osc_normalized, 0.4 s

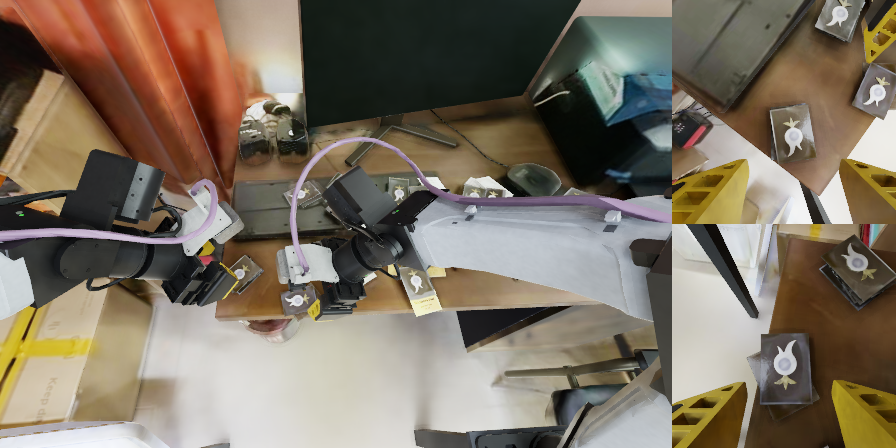R 247 15 35, -12 61 -78, 98 20 1, 58. L 281 156 79, 27 -43 -86, -78 -62 6, 62. Camera 68 3 545, 51 -6 -86, -5 -100 4

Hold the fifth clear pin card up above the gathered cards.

[0.000, -0.002, -0.018, 0.000, 0.000, 0.000, -0.21, -0.017, 0.025, 0.000, -0.093, -0.068, -0.024, -0.32]
